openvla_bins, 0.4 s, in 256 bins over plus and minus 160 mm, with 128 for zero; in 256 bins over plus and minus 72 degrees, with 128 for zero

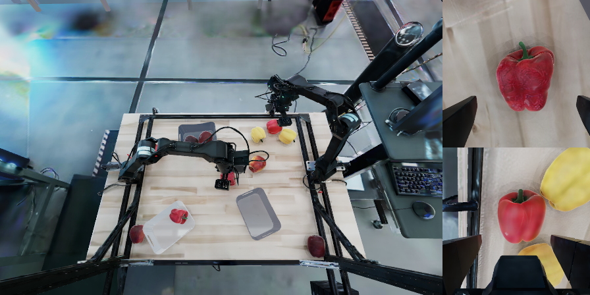R 292 -157 971, 1 41 91, 15 90 -41, 80. L 27 119 861, 15 43 89, -16 90 -40, 80. Camera 932, -1 -42 -91

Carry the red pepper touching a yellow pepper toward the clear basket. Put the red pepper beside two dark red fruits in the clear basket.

129 144 161 128 128 128 254 131 142 157 128 128 128 254
